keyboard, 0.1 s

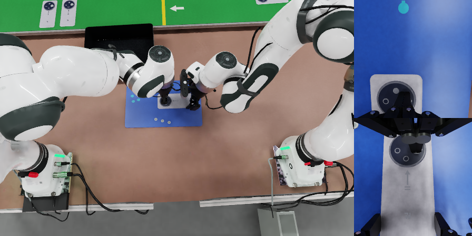R 52 1020 417, -33 94 -2, -5 0 100, 73. L -55 1008 426, -1 100 0, -4 0 100, 2. Camera 1029, 0 95 31, 100 0 0

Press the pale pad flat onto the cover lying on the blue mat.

R> x13 L> r1 z41
